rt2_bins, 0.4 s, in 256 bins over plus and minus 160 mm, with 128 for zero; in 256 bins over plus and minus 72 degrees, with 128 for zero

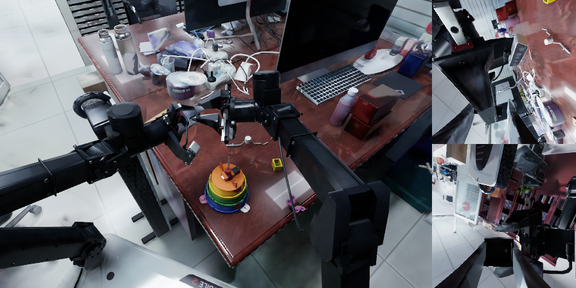R 356 144 264, -25 96 -15, -93 -28 -23, 36. L 350 146 260, 87 -49 -10, 11 39 -92, 46. Camera -43 -61 654, 61 24 -75, 36 -93 0

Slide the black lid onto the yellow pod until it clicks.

0 128 128 128 128 128 128 255 128 128 128 128 128 128 120
